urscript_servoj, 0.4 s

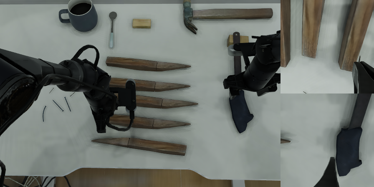R joints 7 123 -59 -2 30 4, 335 -258 88, 1 0 -100, 10 -100 0, 68. L joints -31 125 -60 4 27 52, 285 118 64, 1 -1 -100, -100 -2 -1, 2. Camera -5 0 842, 41 3 -91, 0 -100 -3
servoj([0.1191, 2.1530, -1.0327, -0.0305, 0.5180, 0.0668]) # right
rq_move(80) # right
servoj([-0.5460, 2.1748, -1.0412, 0.0679, 0.4681, 0.9118]) # left
rq_move(250) # left

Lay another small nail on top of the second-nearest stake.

rq_move(77) # right
servoj([-0.7084, 2.3201, -1.2482, 0.0814, 0.5412, 0.9022]) # left
rq_move(255) # left
